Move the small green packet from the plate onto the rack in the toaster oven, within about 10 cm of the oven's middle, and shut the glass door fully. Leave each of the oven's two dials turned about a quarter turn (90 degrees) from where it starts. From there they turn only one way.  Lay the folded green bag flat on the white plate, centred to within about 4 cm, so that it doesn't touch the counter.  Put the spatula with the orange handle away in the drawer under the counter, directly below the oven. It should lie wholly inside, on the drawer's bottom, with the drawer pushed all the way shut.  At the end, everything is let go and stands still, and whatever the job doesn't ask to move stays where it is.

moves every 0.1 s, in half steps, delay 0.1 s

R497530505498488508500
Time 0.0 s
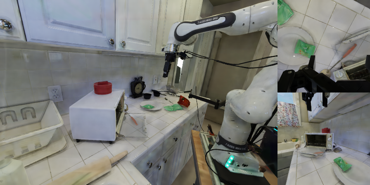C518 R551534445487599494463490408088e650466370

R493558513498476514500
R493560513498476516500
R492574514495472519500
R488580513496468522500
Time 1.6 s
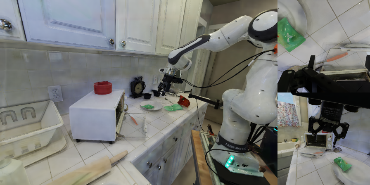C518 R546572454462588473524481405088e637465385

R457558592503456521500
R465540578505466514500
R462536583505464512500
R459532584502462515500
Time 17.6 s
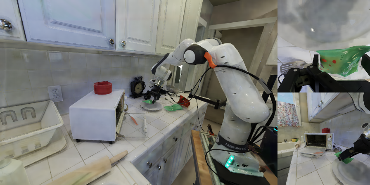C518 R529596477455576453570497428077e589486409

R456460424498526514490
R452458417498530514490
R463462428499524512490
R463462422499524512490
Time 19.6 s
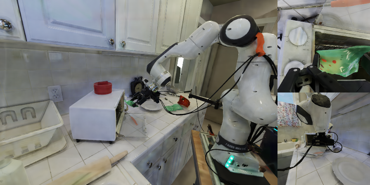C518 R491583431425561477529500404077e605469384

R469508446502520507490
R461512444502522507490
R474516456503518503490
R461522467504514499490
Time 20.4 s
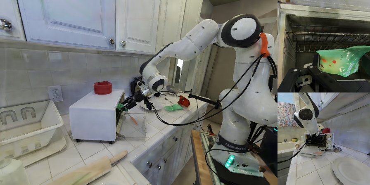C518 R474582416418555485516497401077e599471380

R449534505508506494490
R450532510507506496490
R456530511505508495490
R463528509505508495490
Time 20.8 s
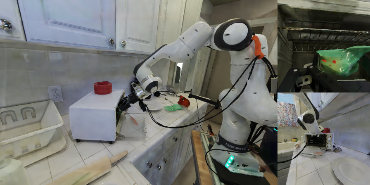C518 R466585415418555485517499401077e591474379

R471526507503508495490
R482520506503508495490
R492522506502508494490
R496526507502508494490
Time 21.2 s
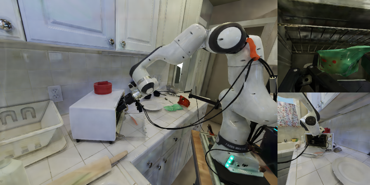C518 R460586415418555486517500401077e587477378

R500530508502508494490
R500532506502508494490
R498532506502508494490
R501528504501508496490
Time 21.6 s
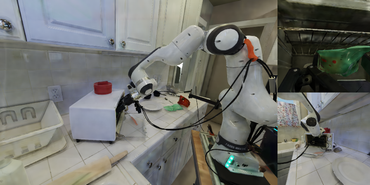C518 R459588415418556486516500401077e585479378

R503522505503508497490
R505518505503506497490
R507514504503506497514
R509512504503506497511
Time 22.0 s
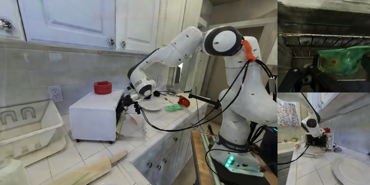C518 R458590415418556487516499401077e583480378

R509512504503506497511
R510512503505504497506
R508510502
R506506500
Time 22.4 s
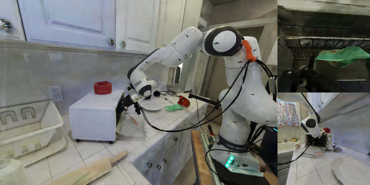C518 R459591416418557489513499401088e583480378

R504502501
hold
hold
hold
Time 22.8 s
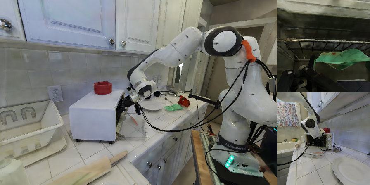C518 R459592416419557490513501401088e583480378

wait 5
R523480500
R544464499
R573454497
R595448494
R607448493
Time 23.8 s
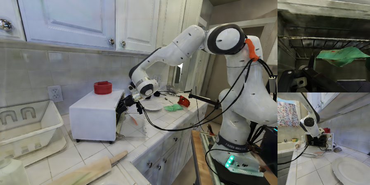C518 R463589416419558491512501401088e587477378

R615456495498496499460
R616462498499496498460
R616468500499496498460
R614474507499494498460
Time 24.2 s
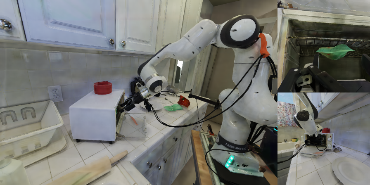C518 R477585417419558491511501401072e598471379

R612482513499494496460
R610486521499494496460
R608488522497494495460
R606488522497496495461
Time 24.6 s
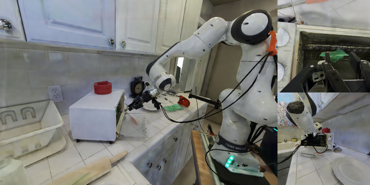C518 R492584421421561491513502401035e610467380

R605488519495496495470
R603490519493496494479
R602494521493496494488
R598496520493498494500
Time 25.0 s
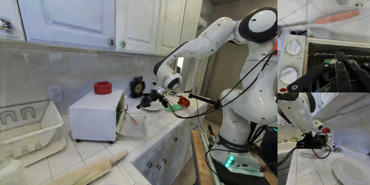C518 R506585426424565491514504401002e619465381

R592510520493498496500
R586524519493498496500
R580534519493496496500
R573546521493494494500
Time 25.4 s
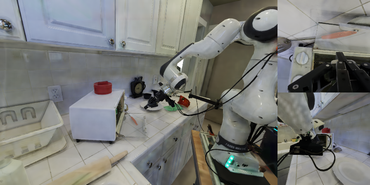C518 R519588431427568492514503401000e626464382

R564554523495494495500
R555556525497494495500
R541548519497494497500
R517548513497494497500
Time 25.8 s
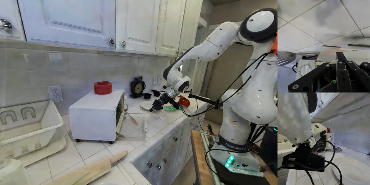C518 R529595435429570491514502401000e625465383

R498544508496496499500
R486542507
R479536511
R478532513
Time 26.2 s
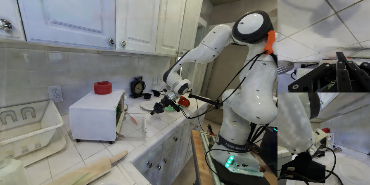C518 R531602435430571490516501401000e620466385

R478526513
R479522511
R479520511
R477518508
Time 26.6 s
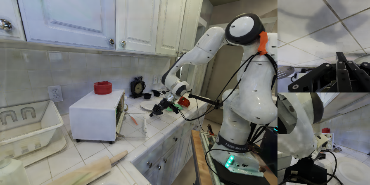C518 R530606436431571489516501401000e614467386

R480516507
R482512506
R484506504
R484502504
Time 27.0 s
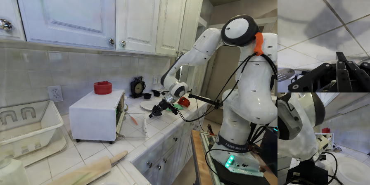C518 R529608436431571490516501401000e610468387

R484500504
R485498502
R489500503
R493502502
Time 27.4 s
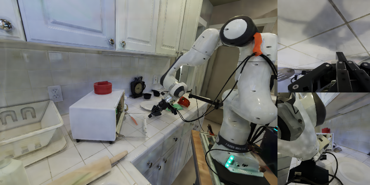C518 R528608437430571489516501401000e609468387

hold
hold
hold
hold
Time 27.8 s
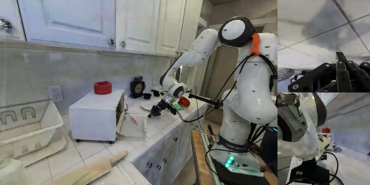C518 R527608437430571489516500401000e608469387

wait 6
R485498500
R469496500
R454498500
R445502498
R458508495
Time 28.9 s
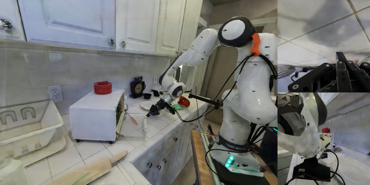C518 R523607437429569489516501401000e607469387

R474512497500500494500
R475482500
R473452499
R461414500
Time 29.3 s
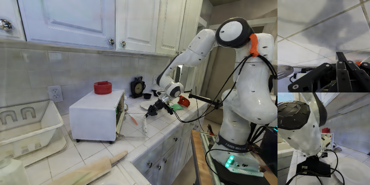C518 R521608437430570489517501401000e605469387

R446376500
R418344499
R419360499500500508500
R406354496499500510500
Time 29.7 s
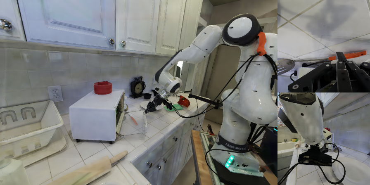C518 R517598437433573488517499401000e610468385

R394366493500500506500
R382372494
R375396494
R382422494
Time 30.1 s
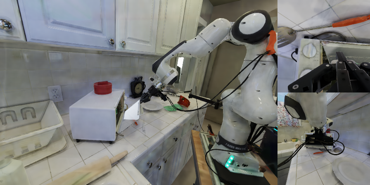C518 R504581438430570487517500401000e616466383

R396448495
R415468500
R425480501
R435488502
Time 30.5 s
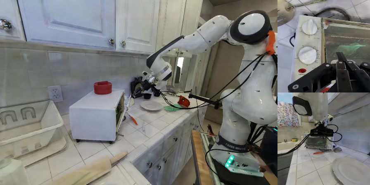C518 R491572437429569487517500401000e612467382

R442492501
R454496500
R460498502
R465500501
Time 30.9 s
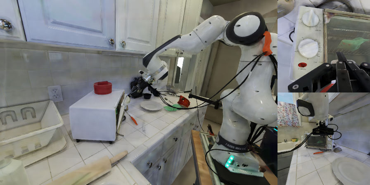C518 R485571437429569488517500401000e608468382

R465500501
R465500501
R465500501
R465502501
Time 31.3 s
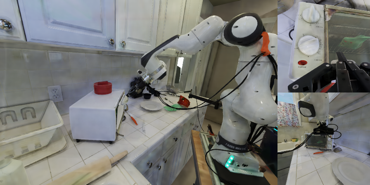C518 R482570437429569488517500401000e606468382

R471502501
R477502500
R482502499
R485502500
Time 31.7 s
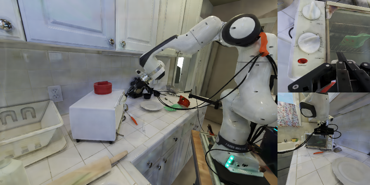C518 R480570437429569488517500401000e604469383

R487502501
R488502499
R487502501
R487502501
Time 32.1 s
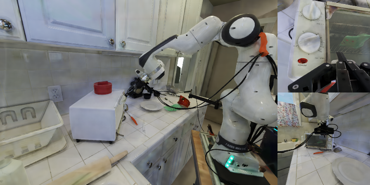C518 R480570437430570488517500401000e604469383

R487502501
R487502501
R487502501
R487502501
R487502501
R487502501
R496502499488508505500
R506502500477516510500
R515500500465524516500
R523500500460526518500
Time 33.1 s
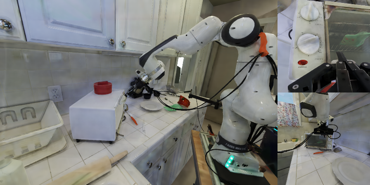C518 R479570437428568487512494401000e604469383

R531502502458526520500
R539504502458526520500
R542506507458526520534
R543506509459524520534
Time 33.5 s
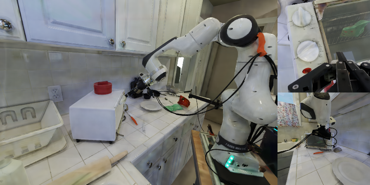C518 R481571438421559484500474403001e604469384

R538506512459526522531
R535508515459526522523
R530512518457526522514
R527516522458526520505
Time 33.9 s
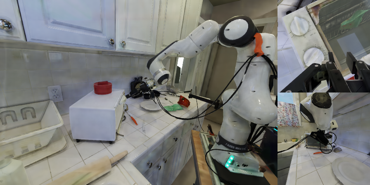C518 R483571440413547484491454412032e605469386

R526516526458528520500
R524516527458530520500
R524514527458530520500
R526514527458530520500
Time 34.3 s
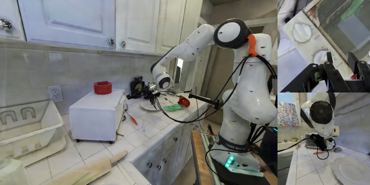C518 R485574444408536487485435425034e602471388

R524510519469522515500
R524508519472520513500
R522506518474520514500
R524504521473520516500
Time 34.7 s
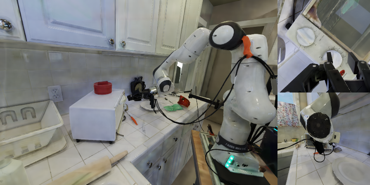C518 R485576447404528491483423439034e600472390

R525506521473522516500
R525508521472522513500
R525508521472522513500
R523506514479518511500
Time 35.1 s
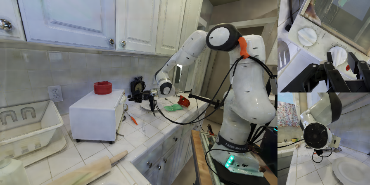C518 R486577449402522496483414451034e598473391

R522502510485512509500
R521500506492508506500
R521496506497508505500
R519496505497508503500
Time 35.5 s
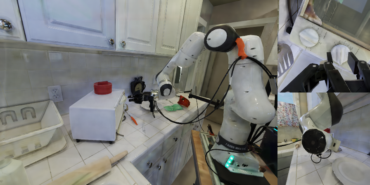C518 R486578450402519498484411458034e597474392

R520496503497508503500
R518496501
R515494498
R509490496
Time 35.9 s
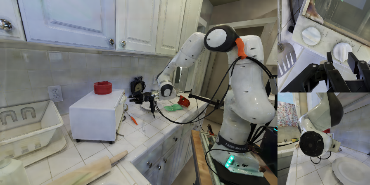C518 R488579451402518500483410460034e597474392

R505488495
R501490496
R501496498
hold
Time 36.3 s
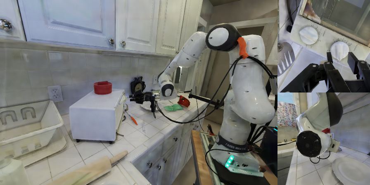C518 R489577451401517501484410460034e598473392

R499506502
R499506502
R499506502
R499504502
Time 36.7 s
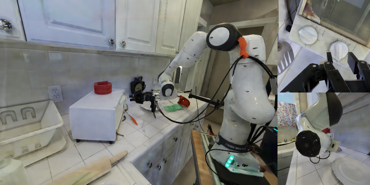C518 R489577451401517501484410460034e599473391

R499504504
R499504504
R499504502
R498504501
R498502501
hold
R483502502
R473500501
R466500503
R470502504
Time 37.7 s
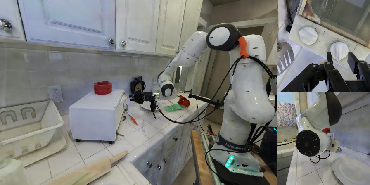C518 R488577450401517501484410460034e599473391

R471506507
R471508507
R470508504
R470508504
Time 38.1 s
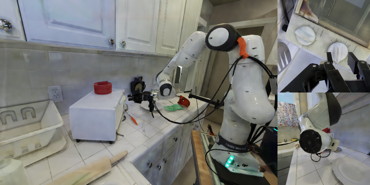C518 R485576451401517502484410459034e597474391

R468508504
R472508503
R477508502
R483508502
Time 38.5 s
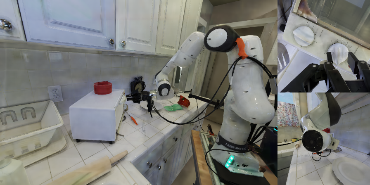C518 R483576451401517502484410459034e596474392

R485508502
R487506503
R489506501498500499466
R491504502498500499466
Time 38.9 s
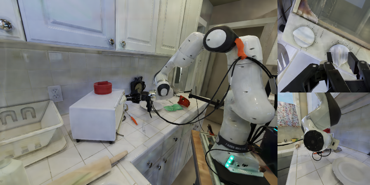C518 R481577451401517501484410458033e595475392

R497502503498500499469
R502500501498500499478
R502498501498500499487
R504498501498500499491
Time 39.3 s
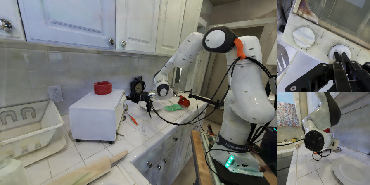C518 R481577451401517501484410459009e594475392

R504498501498500499491
R504498501498500499491
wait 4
R504498501454508500491
R504498501409516501491
R504498501376522500491
R504498501361524501491
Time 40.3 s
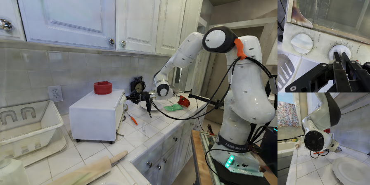C518 R481577451401517501483403484009e594475392

R504498501355526501491
R504498501351526502491
R502498501349526501491
R502498501349526501491
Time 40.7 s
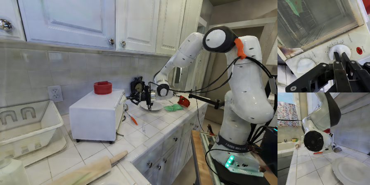C518 R481577451401517502487418556009e595475393

R502498501392518501492
R502498501434510499492
R502496501469504498492
R502496501486502498492
